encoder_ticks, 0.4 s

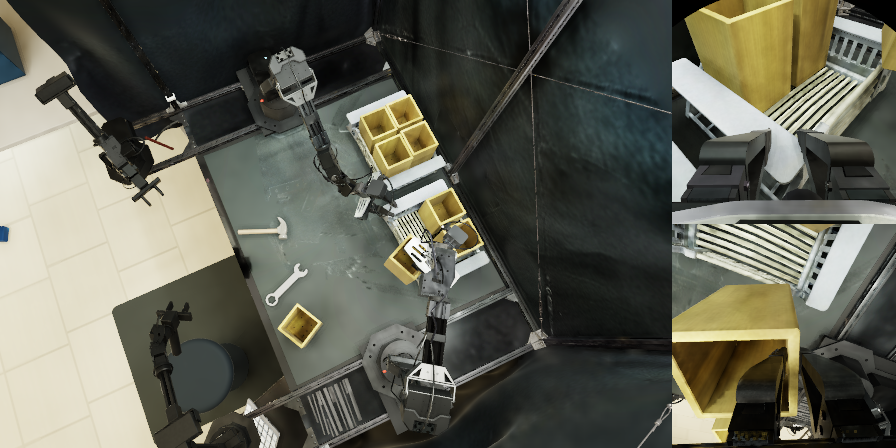R joints -34 -20 22 -1 88 34, 141 -259 221, 0 1 -100, 40 -92 -1, 7. L joints 5 21 24 111 36 -131, 175 -49 98, 61 -66 -44, -73 -68 0, 20. Camera -143 -323 1426, 10 22 -97, 91 -41 0
1658,1823,2298,2034,3044,2433,7,2107,2290,2318,3310,2461,556,20

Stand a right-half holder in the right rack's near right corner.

1580,1869,2270,2035,3030,2508,0,2109,2301,2325,3308,2453,552,20
